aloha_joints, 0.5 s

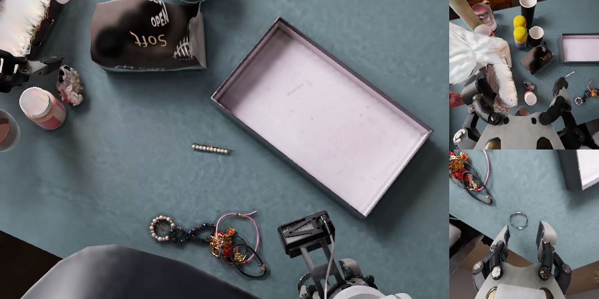R joints -94 -50 58 -132 -67 4 86, 218 -153 49, 16 15 -98, 70 -71 0, 57. L joints 110 -80 -122 -134 50 -29 -60, 352 343 218, 79 -22 -57, -26 -97 2, 120. Camera 197 -3 1033, 14 6 -99, 40 -92 0
[1.925, -1.401, -2.135, -2.335, 0.881, -0.501, -1.048, 1.00, -1.641, -0.869, 1.016, -2.304, -1.170, 0.065, 1.500, 0.48]

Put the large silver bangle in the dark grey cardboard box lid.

[1.925, -1.401, -2.135, -2.335, 0.881, -0.501, -1.048, 1.00, -1.611, -0.806, 0.930, -2.279, -1.151, 0.125, 1.431, 0.47]
